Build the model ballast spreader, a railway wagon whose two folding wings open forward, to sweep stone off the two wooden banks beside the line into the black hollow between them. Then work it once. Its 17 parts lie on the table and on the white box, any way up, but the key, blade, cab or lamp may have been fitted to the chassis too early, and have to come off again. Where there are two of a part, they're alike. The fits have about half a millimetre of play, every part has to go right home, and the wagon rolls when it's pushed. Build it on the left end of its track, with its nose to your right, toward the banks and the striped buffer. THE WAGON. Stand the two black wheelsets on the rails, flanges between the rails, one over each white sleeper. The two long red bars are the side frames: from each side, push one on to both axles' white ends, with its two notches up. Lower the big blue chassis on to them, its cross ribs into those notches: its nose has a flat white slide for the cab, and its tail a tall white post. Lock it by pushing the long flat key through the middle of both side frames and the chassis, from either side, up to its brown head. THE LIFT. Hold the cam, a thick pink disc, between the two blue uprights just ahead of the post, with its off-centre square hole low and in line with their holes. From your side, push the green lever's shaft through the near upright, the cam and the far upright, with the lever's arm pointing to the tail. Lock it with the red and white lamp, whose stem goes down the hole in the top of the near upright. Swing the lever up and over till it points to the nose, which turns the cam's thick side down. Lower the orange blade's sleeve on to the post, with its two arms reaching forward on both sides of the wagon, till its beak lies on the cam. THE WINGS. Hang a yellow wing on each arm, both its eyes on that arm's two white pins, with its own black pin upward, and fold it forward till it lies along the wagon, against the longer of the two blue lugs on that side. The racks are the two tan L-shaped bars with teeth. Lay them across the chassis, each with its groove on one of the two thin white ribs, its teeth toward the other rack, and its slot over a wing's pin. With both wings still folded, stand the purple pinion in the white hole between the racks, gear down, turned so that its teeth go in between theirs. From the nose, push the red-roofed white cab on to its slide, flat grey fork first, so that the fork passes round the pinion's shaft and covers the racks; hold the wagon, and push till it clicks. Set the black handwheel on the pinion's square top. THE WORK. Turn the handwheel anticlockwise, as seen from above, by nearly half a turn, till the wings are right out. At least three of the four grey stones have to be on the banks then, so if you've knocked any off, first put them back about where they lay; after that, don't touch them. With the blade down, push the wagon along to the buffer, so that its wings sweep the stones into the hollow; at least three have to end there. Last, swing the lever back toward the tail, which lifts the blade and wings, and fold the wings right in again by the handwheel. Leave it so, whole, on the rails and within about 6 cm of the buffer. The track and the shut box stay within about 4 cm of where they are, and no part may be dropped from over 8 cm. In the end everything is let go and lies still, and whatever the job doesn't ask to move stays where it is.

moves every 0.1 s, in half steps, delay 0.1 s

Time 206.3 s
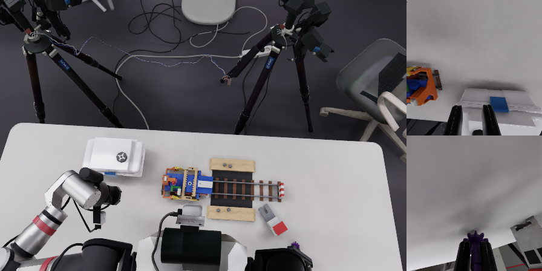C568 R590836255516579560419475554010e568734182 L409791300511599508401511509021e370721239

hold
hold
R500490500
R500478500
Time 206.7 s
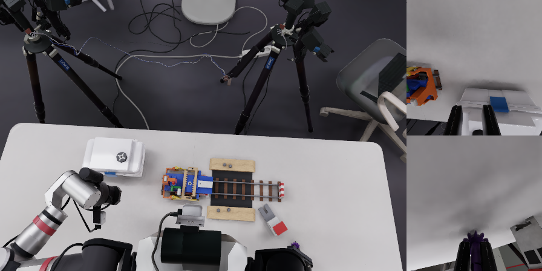C568 R590836255516579560419475554010e568734182 L409791300511599508401511509021e370721239

R502462500
R506454500
R481442513498504504491
R455432530497506510491
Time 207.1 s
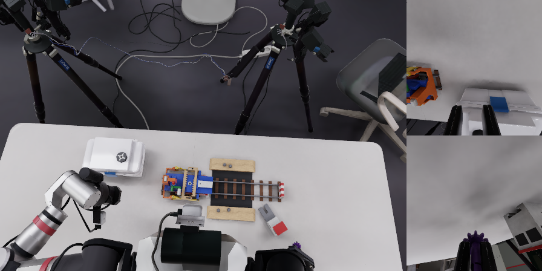C568 R589829255516579559420475554010e567730179 L409791300511599508401511509021e370721239

R430424550495510516491e445500479
R421422558493514518491e427522488
R414436576493518522491
R414454586489518523491
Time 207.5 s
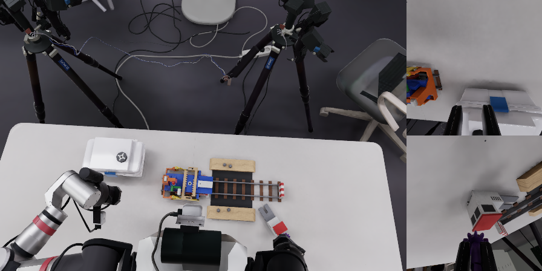C568 R574815265510585552429470563010e558732177 L409791300511599508401511509021e370721239

R409470599489520525491
R409480601487522527491
R407486601485524527491e502594620
R407490601485526527491e511580634
